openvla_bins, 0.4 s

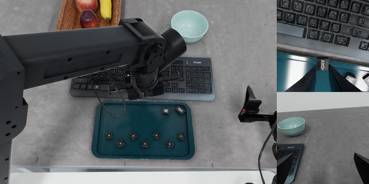R 307 0 567, -1 -73 68, 100 4 5, 88. L 17 7 644, 2 34 94, 98 -18 4, 15. Camera 623, 0 -48 -87

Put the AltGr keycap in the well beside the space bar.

128 128 128 128 128 128 255 123 120 132 134 106 75 23
